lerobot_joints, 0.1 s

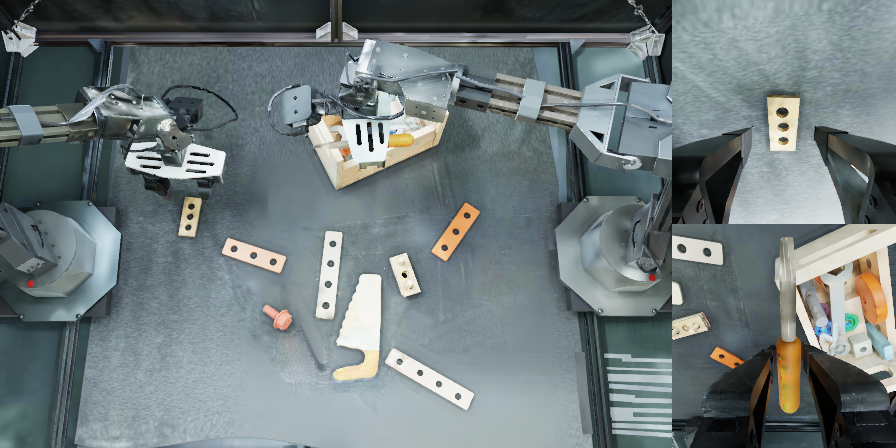R joints -18 19 -14 0 85 -20, 144 -42 181, 0 -1 -100, 100 4 0, 19. L joints 33 -2 45 -8 53 -45, 105 255 45, -17 1 -99, -10 -99 1, 49. Camera -241 5 1034, 29 0 -96, -1 -100 0
{"right_j1.pos": -17.6, "right_j2.pos": 18.7, "right_j3.pos": -13.9, "right_j4.pos": -0.4, "right_j5.pos": 85.2, "right_j6.pos": -20.3, "right_grip.pos": 31, "left_j1.pos": 33.0, "left_j2.pos": -2.3, "left_j3.pos": 45.4, "left_j4.pos": -8.4, "left_j5.pos": 53.3, "left_j6.pos": -45.2, "left_grip.pos": 81}

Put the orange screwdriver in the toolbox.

{"right_j1.pos": -26.1, "right_j2.pos": 18.9, "right_j3.pos": -12.7, "right_j4.pos": 0.1, "right_j5.pos": 83.4, "right_j6.pos": -45.6, "right_grip.pos": 0, "left_j1.pos": 33.0, "left_j2.pos": -2.3, "left_j3.pos": 45.4, "left_j4.pos": -8.4, "left_j5.pos": 53.3, "left_j6.pos": -45.2, "left_grip.pos": 80}
